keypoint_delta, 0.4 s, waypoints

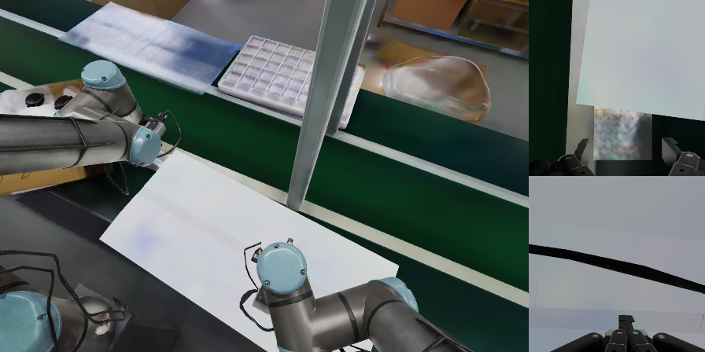R 39 743 164, 3 98 22, -90 -7 42, 0. L -338 730 494, 1 100 1, -35 1 -93, 78. Camera 759, 1 87 50, 100 -1 0

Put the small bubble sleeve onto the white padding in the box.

R500500500500500499500500499 L500524501501500506501499496
